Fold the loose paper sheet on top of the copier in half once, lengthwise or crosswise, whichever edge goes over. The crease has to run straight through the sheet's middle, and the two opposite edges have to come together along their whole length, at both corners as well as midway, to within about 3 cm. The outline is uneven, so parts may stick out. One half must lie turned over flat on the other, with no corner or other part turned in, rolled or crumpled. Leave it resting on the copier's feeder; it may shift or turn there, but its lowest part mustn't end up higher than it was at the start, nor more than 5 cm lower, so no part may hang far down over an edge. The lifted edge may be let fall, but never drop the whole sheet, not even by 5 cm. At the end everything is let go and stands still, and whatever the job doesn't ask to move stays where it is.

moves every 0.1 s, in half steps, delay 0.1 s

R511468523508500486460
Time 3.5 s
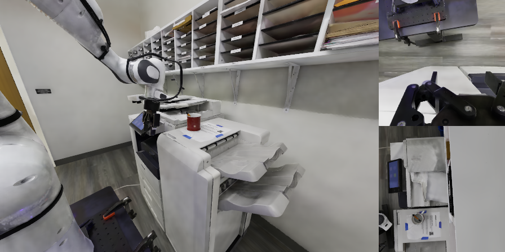C519 R448563395484596476436509576088e413456308

R523436547517500473460
R533408567523502462460
R536390576526502455464
R538390580529502451473
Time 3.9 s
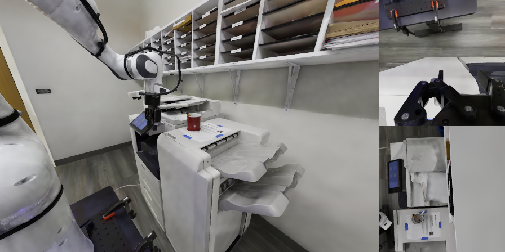C519 R452556402495598483437510577062e411455307

R540394584529502451482
R542404588529504454492
R546412592529504454500
R546424589525504459500
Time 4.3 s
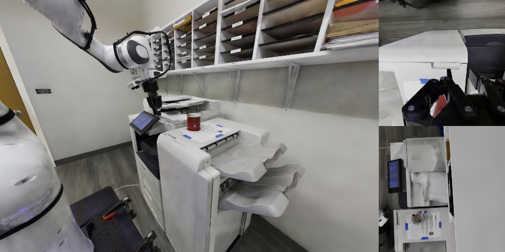C519 R457542414516599497439512578040e408455304

R545436583523504462500
R543448577519504467500
R543456579519504467500
R544458585521504468500
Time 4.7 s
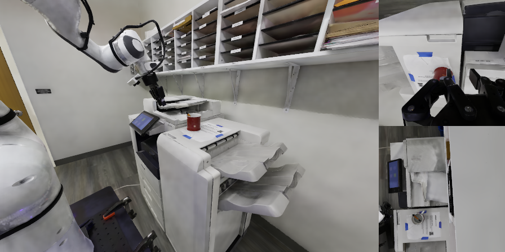C519 R464530428537592510443514581040e407456306

R538466576517504473500
R539468579519504472500
R541466583520504470500
R538470576520502473500
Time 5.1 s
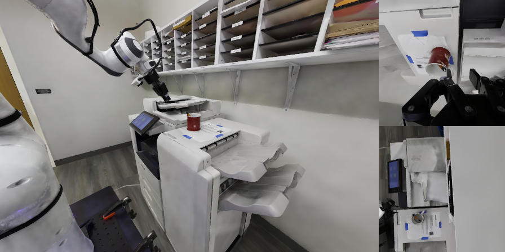C519 R468526437550585517445515582040e409456309

R538472580520502473500
R541470585521502471500
R538474580519502474500
R540476587519502474500
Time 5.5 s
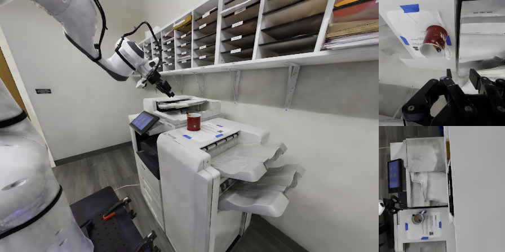C519 R474520449564572526448516584040e413457315

R542476591520502473500
R542476588519502474500
R542480591521502475500
R544480592521502475500
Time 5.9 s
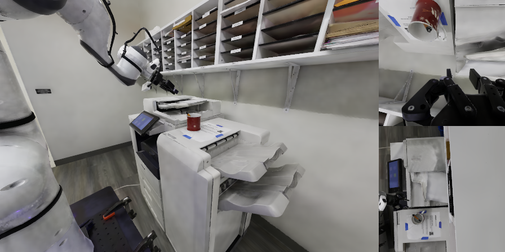C519 R480517460574559532450515586040e418458322

R542480588519502474500
R530488567514504481500
R523490559512504484500
R521488553511504486500
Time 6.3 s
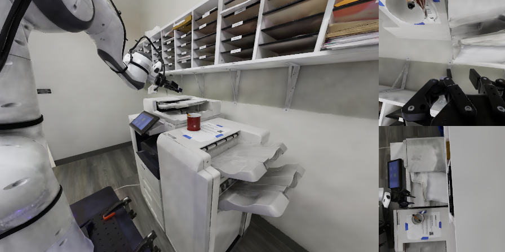C519 R485515471580547537452513586040e424461330

R520486547511504486500
R519490542510504487500
R518492536507504490500
R517494530506504492500
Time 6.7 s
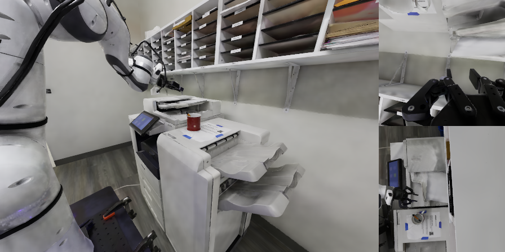C519 R487513476583541539453513587040e427464334

R517494528506504492500
R517494525506502492500
R515494524506502492500
R515494521504502491500
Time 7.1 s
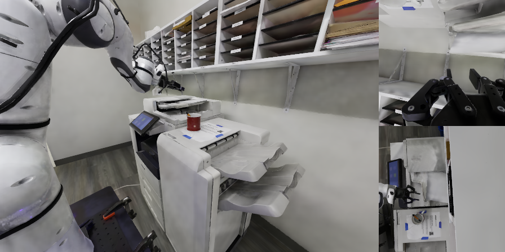C519 R488513480584537540453512588040e429466337

R511494516503504492500
R507496510504504495500
R505496506
R506496505
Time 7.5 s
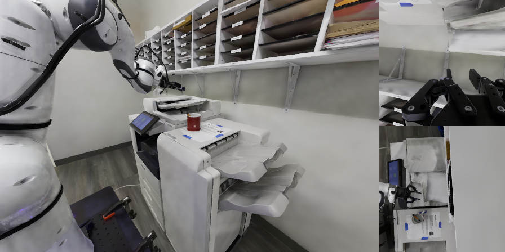C519 R489513482585535540453512588040e430467339

R508496503
R508496503
R506500502
hold
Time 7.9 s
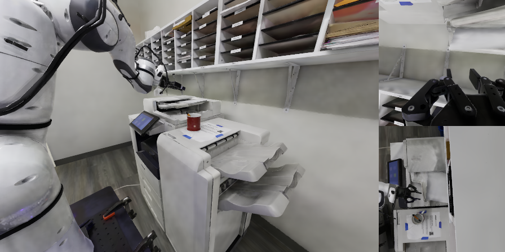C519 R490512483585534540454511588040e430467340

hold
hold
hold
hold
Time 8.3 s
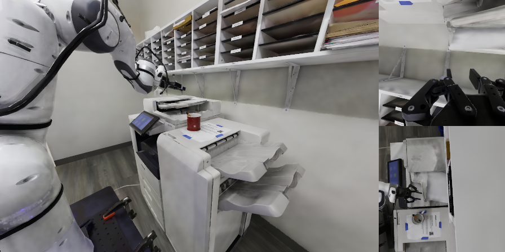C519 R490513483586533539455511589040e430467340

hold
R518522506
R537544510
R554564518
R546558519
R537558520
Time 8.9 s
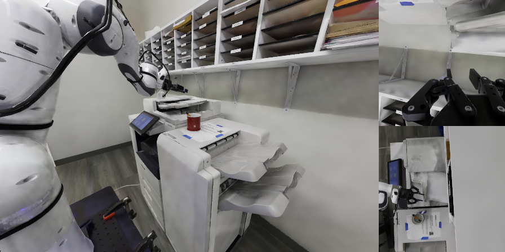C519 R495518483587532538456512589040e432469342

R524552518
R519548514
R514544511
R512538511
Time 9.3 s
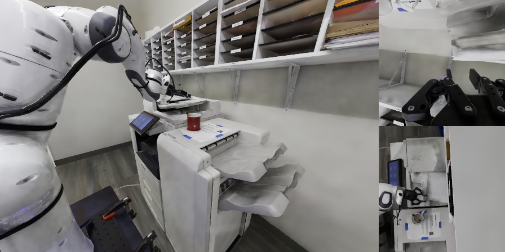C519 R500526484587532537457512589040e435472346

R508530509
R506524509
R504518508
R502518507
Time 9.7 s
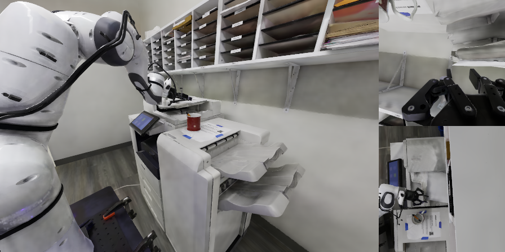C519 R502530485587532538457512589040e436474347

R502518507
R501520506
R499520504
R499514504
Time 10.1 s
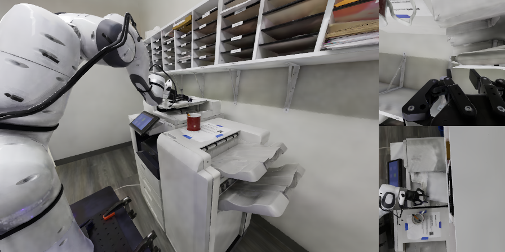C519 R502532485587532538457512589040e437474348

R498510503
R498506503
R498504503
R498504503
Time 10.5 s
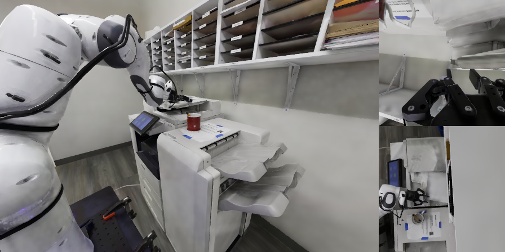C519 R502534485587532538457512589040e437475348

R498504503
hold
hold
hold
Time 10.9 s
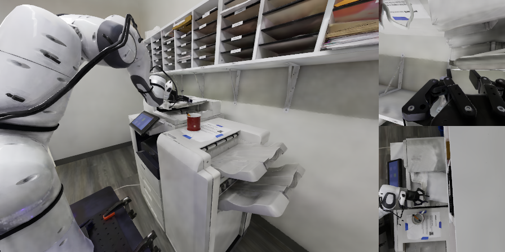C519 R502534486586533539455511589040e437475348

hold
hold
hold
hold
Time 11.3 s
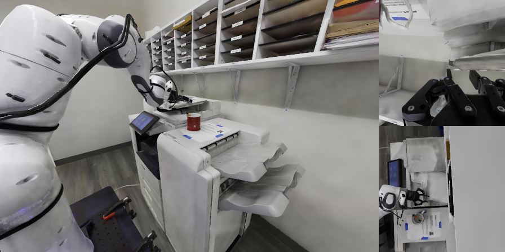C519 R502534486586533539455511589040e437475348

hold
R500498497500502500460
R500500497500502500460
R500500497500502500462
R500500497498502499472
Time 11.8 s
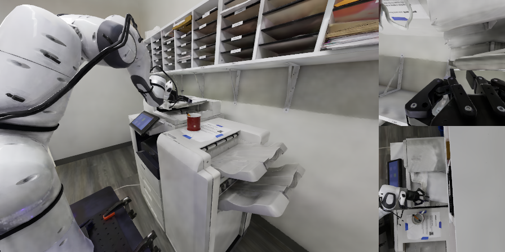C519 R502534486586533539455511589024e437475348

R500500497498502499481
R500500497498502499490
R506482475486500492491
R512462454473498483491
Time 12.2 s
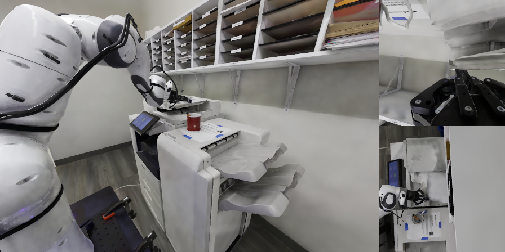C519 R502534486586533539455511589009e437475348

R516446438461496476491
R518434426453496473491
R514430428451496471491
R508434432450496470491
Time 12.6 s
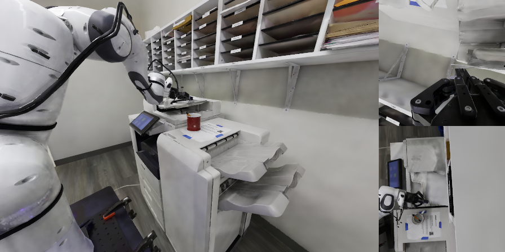C519 R505527480589529536456530584009e435472344

R501442446449496472491
R495448459447496471491
R490454480447496471491
R485456496447494471491
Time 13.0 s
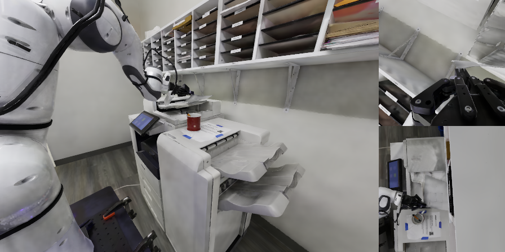C519 R506518474592523532461555573009e432468340

R478460513450494470491
R477458528451494469491
R475460541449494467491
R473466550449492467491
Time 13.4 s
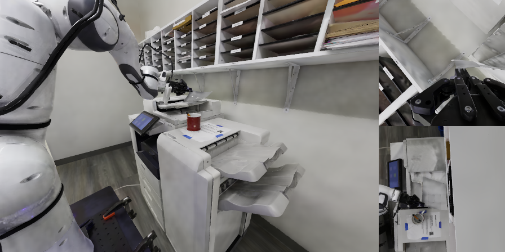C519 R503512474594517530468576557009e430468340

R473478557449494467491
R474486563451496469491
R471492566451498469491
R467496568451498469491
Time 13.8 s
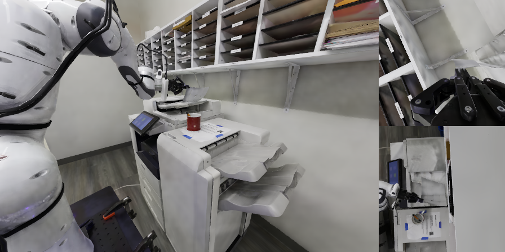C519 R497508479595508530480591536009e429470344

R465500571451500469491
R465504571451500469491
R464510573451500469491
R462514574451500469491
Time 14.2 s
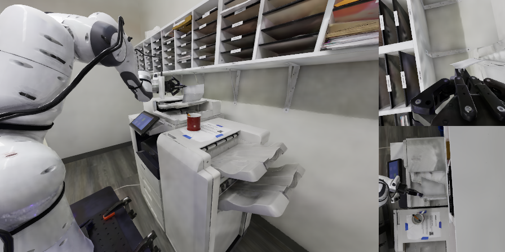C519 R492507486595501531493598516009e428474350

R461520573451500469491
R461522573451500469491
R462528571451500469491
R463530570451500469491
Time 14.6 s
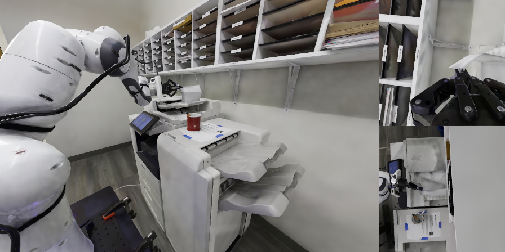C519 R484510496594493534511599490009e426480358

R476522552465502477491
R480524547468502479491
R483522542470500480491
R483520540470500480491
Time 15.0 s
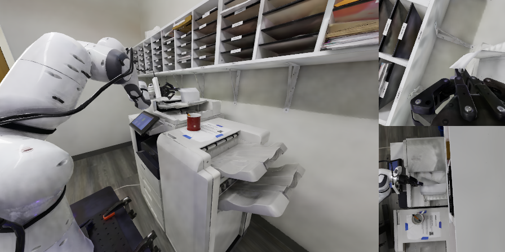C519 R479514502592489537523593472009e425486363

R488518533476500485491
R487518530480500487491
R490516527481500488491
R490516527481500488491
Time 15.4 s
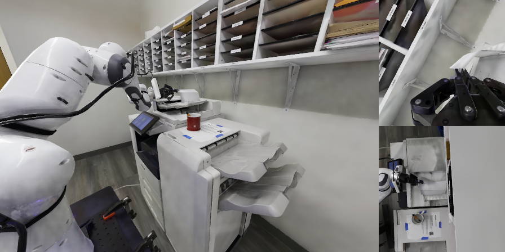C519 R477516505591486539529588463009e424488365

R490518527481500488491
R491518528481498488491
R491520528483498490491
R494518525486498492491
